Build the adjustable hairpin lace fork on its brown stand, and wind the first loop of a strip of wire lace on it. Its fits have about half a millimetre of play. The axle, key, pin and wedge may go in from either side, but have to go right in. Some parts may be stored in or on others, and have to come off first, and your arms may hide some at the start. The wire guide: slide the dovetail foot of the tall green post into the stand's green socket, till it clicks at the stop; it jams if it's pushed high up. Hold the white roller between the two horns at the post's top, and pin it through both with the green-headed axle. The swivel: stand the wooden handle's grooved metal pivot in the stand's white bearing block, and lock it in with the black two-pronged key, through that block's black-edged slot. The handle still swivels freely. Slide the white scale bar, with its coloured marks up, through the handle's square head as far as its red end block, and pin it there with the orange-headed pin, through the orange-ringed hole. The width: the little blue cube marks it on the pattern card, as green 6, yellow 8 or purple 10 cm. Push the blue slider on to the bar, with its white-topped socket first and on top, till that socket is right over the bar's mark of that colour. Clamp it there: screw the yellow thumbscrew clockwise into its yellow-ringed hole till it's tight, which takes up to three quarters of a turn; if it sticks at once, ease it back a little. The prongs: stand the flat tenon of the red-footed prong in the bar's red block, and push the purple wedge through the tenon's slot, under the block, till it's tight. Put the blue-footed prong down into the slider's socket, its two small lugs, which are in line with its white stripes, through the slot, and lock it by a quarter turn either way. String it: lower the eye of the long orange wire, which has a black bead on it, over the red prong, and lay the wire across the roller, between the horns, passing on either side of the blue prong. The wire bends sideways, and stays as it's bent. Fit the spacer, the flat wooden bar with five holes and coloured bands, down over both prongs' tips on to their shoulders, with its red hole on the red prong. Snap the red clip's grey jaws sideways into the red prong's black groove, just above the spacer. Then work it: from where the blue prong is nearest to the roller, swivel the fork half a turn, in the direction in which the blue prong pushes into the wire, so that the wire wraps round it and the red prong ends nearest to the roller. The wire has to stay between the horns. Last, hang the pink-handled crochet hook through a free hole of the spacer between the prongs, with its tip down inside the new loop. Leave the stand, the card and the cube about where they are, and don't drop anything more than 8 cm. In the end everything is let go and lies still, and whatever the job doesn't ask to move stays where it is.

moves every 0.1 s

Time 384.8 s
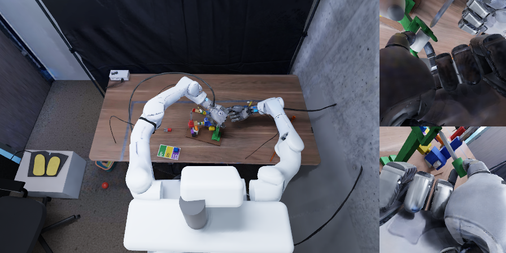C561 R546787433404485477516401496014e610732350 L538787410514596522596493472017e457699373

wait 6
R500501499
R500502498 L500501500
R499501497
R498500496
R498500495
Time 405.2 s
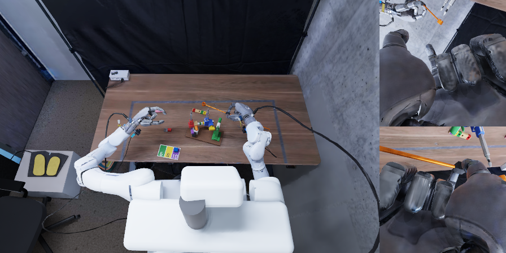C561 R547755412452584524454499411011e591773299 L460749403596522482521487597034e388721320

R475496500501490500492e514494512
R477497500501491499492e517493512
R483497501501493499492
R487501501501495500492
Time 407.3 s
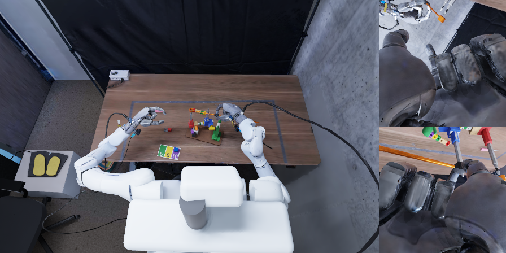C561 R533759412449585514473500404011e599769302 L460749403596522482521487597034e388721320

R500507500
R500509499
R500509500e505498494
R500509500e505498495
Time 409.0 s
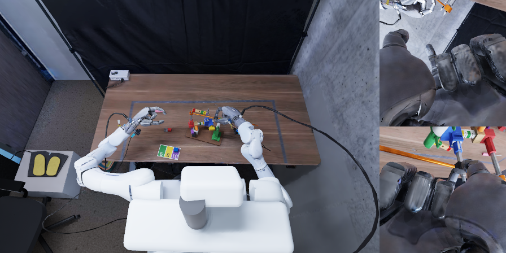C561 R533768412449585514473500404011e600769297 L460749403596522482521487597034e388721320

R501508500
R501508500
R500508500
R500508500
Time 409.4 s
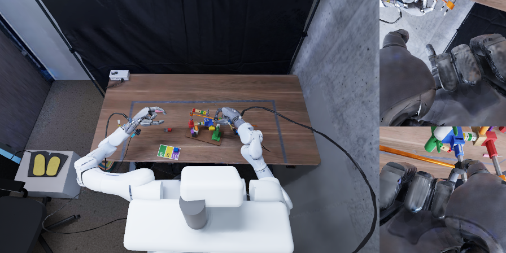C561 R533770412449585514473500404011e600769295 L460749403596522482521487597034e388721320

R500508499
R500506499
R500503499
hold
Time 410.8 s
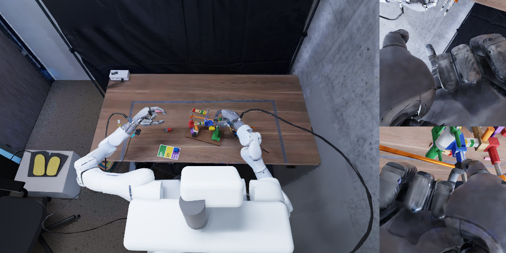C561 R533776412449585514473500404011e600770292 L460749403596522482521487597034e388721320

R499506499
R499507499499499501492
R499508500
R502507500
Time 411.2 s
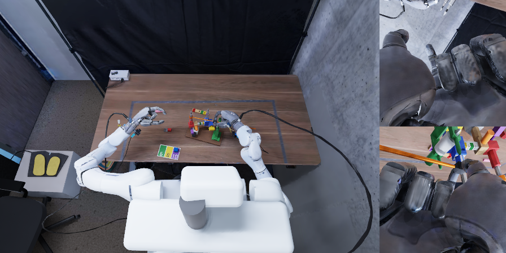C561 R533778412448584513474499404011e599770291 L460749403596522482521487597034e388721320

R501506500
R500507500
R500507500
R500507499
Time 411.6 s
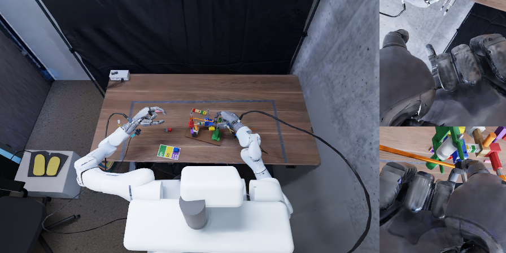C561 R533780412448584514473499404011e599770290 L460749403596522482521487597034e388721320

R499508499
R499507499
R499508499
R499508500
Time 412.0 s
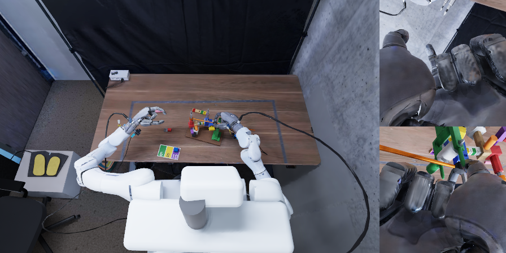C561 R533783412448584514473499404011e599770289 L460749403596522482521487597034e388721320

R500508499
R500504499
R500502499
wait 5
R500500500500500500520 L490498504
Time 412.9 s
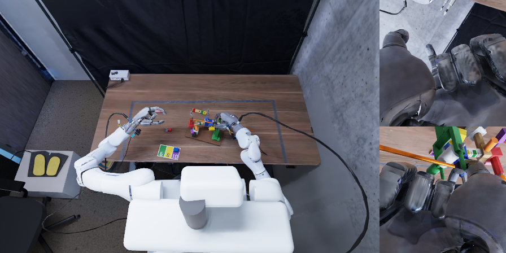C561 R533784412448584514474499404012e599770289 L460749403596522482521488597034e388721320

R500498500500500500520 L480495508500500501500
R500489500500500500513 L493503518501500507506
R500478500 L512510525503500511506
R500475502502500501500 L517508523503500509500
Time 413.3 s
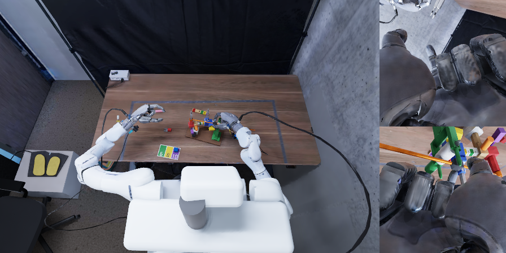C561 R532780411448584512474498404025e599770290 L459753409593532482522489597039e388721323

R503476502504496505500 L518507523503500508500
R504476501505492509500 L521513523503500510500e505505509
R510481502505494507500 L520511521503500509500e505506508
R513482501504495507500 L520512520503499508500
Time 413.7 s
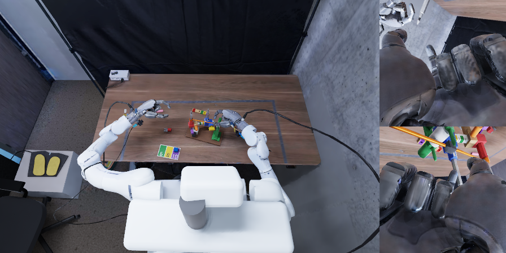C561 R532773411439578511483500401025e601769288 L465757417589544484523489597039e390722326

R511480498504493509500 L523518519502500510500
R512482500504494508500 L522513517502500509500
R513483500504494508500 L523510520503500509500
R512481497505493509500 L524513521503500510500
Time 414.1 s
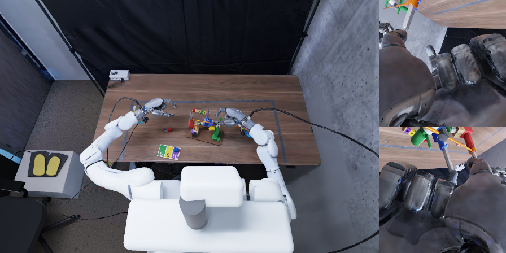C561 R535765408427568506496504400025e603768287 L473767425580559486523491597039e392722331

R512484498504494507500 L523511519503501509500
R512485497503494507500 L523510518503501509500
R511482496504492509500 L523514521503500510500
R512484498504493508500 L522512518503500508500
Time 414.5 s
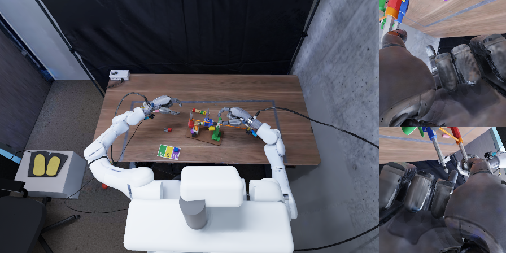C561 R538758405418558500506509401025e604767289 L480774432570570488524492597039e395723336

R513485498504494508500 L524512518503501508500
R512483495505493509500 L525516520503501510500
R511486497504493507500 L523513518503501509500
R513488496504493508500e506497512 L523515517502501509500
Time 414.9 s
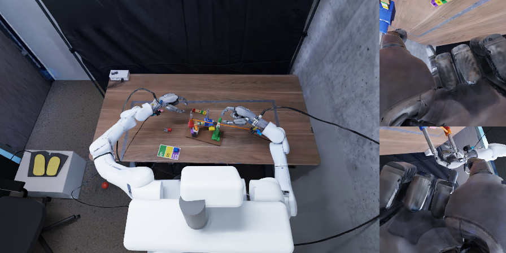C561 R542753402412547494515515402025e605767292 L488781439560579491526492596039e400724342

R514488493505492509500 L523519519502500511500
R512493494503493507500 L523516516502500510500
R506497499502497503500 L524515515503501509500
R501498501 L525519517503501510500
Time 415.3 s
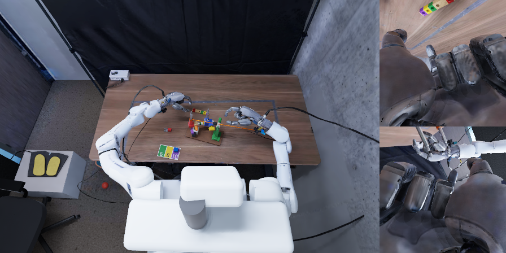C561 R546751400409540489521520404025e606766295 L494790446547588494526493596039e406725348

R499498501 L523518516502501509500
R499498501 L524517515502501509500
R499498501 L523520518502500511500
R499498501 L522518515502500510500
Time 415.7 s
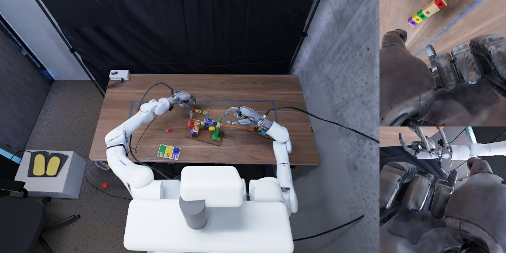C561 R546750400409540489521521404025e606766295 L501799453534594496526495596039e414726354

R499498500 L524518514502501509500
L521519514502501509500
L520518512502501508500
L516511508501501506500
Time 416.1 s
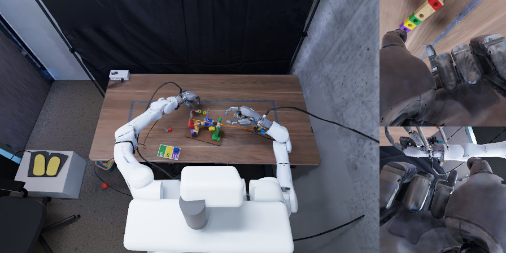C561 R546750400409541489521521405025e606766295 L507806457522597498527496596039e423727359

L512510506501500504500
L509510505501500503500
L507511503501501503500
L507509502
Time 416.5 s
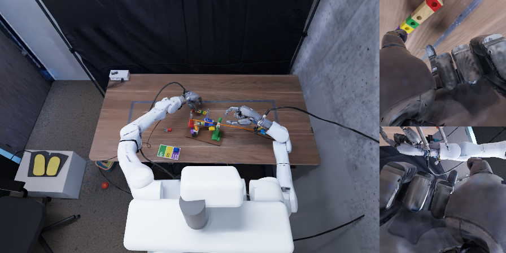C561 R546750400409541489521521405025e606766295 L509810459518598499527496596039e428728361

L506507502500500502500
L506507502
L506507501501501502500
L505507501501501502500
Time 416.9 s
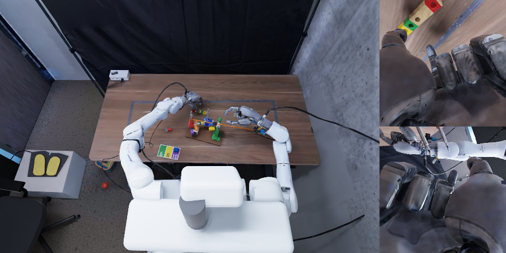C561 R546750400409541489521521405025e606766295 L510813460516599500527496596039e431729362

L505506500
L503503500
L503502499
L502501499
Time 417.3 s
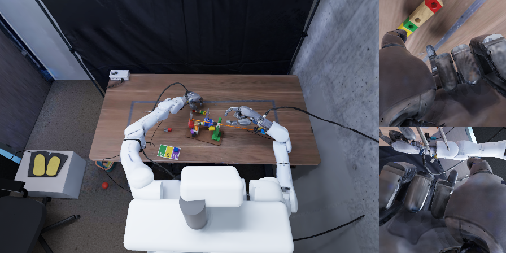C561 R546750400409541489521521405025e606766295 L511814461515599500528496596039e432729362

L502501499
L502501499
L502501499
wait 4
L502510500500500501495
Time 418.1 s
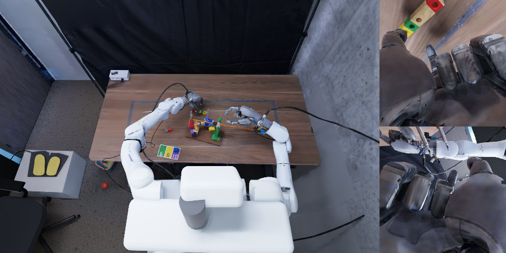C561 R546750400409541489521521405025e606766295 L511814461514599500528496596039e433729362

L504518501500500501495
L505520499
L505517498
L504513499
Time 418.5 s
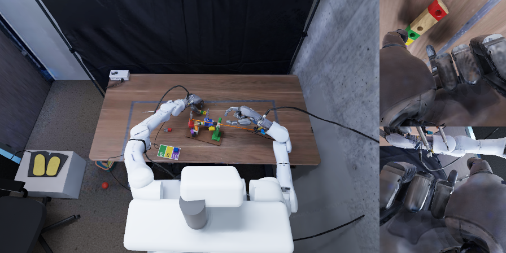C561 R546750400409541489521521405025e606766295 L513821461514599500528496596037e438732362

L503511499
L503509500
L502508500
L502508500
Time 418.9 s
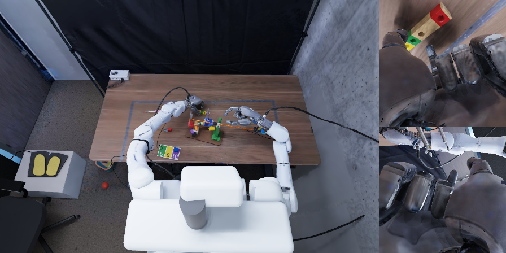C561 R546750400409541489521521405025e606766295 L513824461514599500528496596037e442733362

L502508499
L502507499
L501505499500500500492
L501502500500500500492
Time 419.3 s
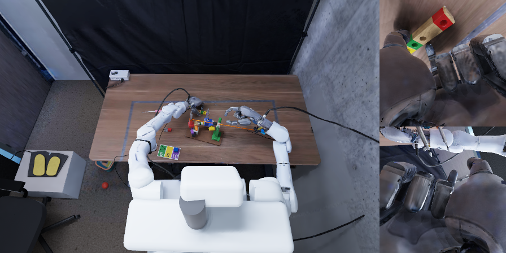C561 R546750400409541489521521405025e606766295 L514827461514599500528496596030e445734362

L500501500500500500470
L500500500500500500472
L500500500500500500484
L500500500500500500484
L500500500500500500484
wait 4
L500486499500499500490
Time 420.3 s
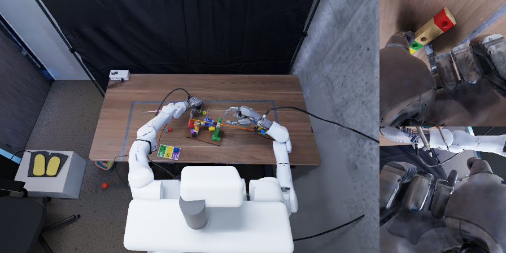C561 R546750400409541489521521405025e606766295 L514827460513599500528497596019e443734362

L500471499500498500490
L497452496501495499490
L493441495502491500490
L493437488501490500490
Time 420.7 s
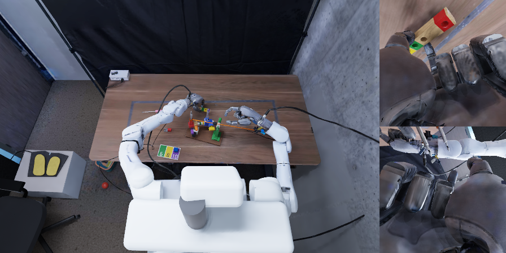C561 R546750400409541489521521405025e606766295 L514810457513599501519497598019e428729360

L494437485501491500490
L495438484502491500490
L495439482502491500490
L497440479502491499490
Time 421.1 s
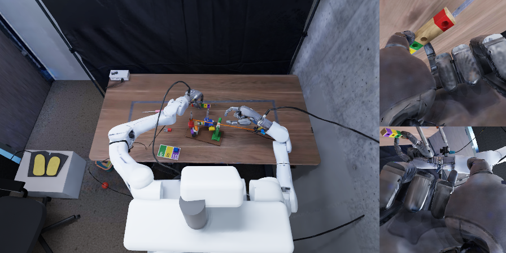C561 R546750400409541489521521405025e606766295 L513788449512599503506496600019e416722358

L497441479502491500490e486486496
L497442477501491500490
L499442475501491499490
L499443473502491500490
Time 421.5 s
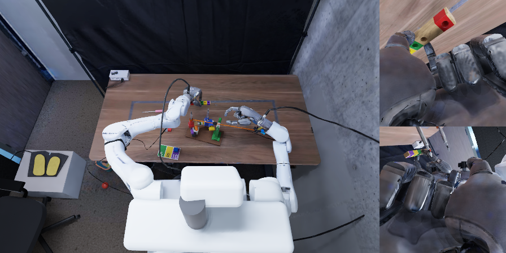C561 R546750400409541489521521405025e606766295 L511768439511599505491496600019e413716358

L499443472502492500490
L500452465502492500490
L500462457502492500490
L504478472502497500490
